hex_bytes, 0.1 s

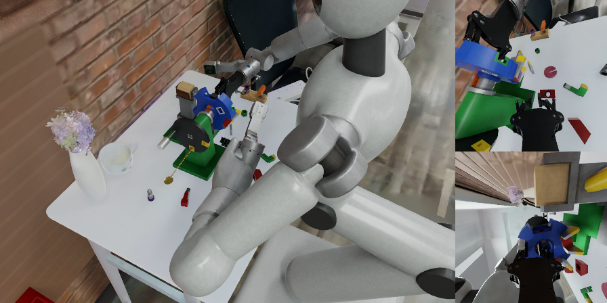R -41 804 966, -59 1 -81, 2 100 0, 26. L 16 910 871, -13 62 77, 91 38 -15, 16. Camera 983, 0 73 68, 100 0 0

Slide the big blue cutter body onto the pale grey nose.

7FC801817800800800FFF800800800800800800C14
